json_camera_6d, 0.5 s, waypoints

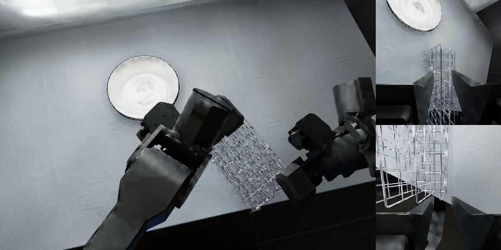R 224 89 649, -24 31 92, 79 -48 37, 28. L 20 16 614, 18 -22 96, 70 -65 -28, 28. Camera 753, 0 -36 -93
{"right": {"position": [0.224, 0.089, 0.649], "rotation": [-0.558, -0.820, 0.127, 0.795, -0.484, 0.366], "gripper": 0.028}, "left": {"position": [0.020, 0.016, 0.614], "rotation": [-0.686, -0.726, -0.036, 0.704, -0.652, -0.281], "gripper": 0.028}}

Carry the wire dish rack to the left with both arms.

{"right": {"position": [0.214, 0.100, 0.680], "rotation": [-0.553, -0.823, 0.129, 0.799, -0.481, 0.361], "gripper": 0.025}, "left": {"position": [0.025, 0.008, 0.642], "rotation": [-0.688, -0.725, -0.029, 0.702, -0.655, -0.280], "gripper": 0.023}}
